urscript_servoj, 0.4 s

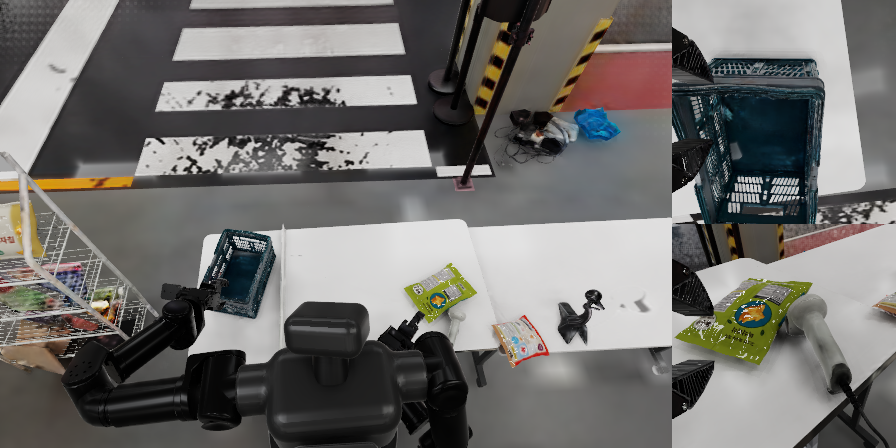R joints 20 -11 29 -113 -109 -73 -17, 306 -325 123, 55 -53 -64, -46 45 -77, 39. L joints 0 83 -26 -124 164 -23 38, 423 361 235, 46 -10 -88, 85 -23 47, 50. Camera -190 -1 1524, 56 -4 -83, -8 -100 -1
servoj([0.3564, -0.1835, 0.5036, -1.9649, -1.8945, -1.2745, -0.2980]) # right
rq_move(148) # right
servoj([0.0085, 1.4566, -0.4480, -2.1562, 2.8691, -0.4093, 0.6670]) # left
rq_move(118) # left

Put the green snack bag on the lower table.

servoj([0.3529, -0.1676, 0.5011, -1.9366, -1.9226, -1.2697, -0.2700]) # right
rq_move(146) # right
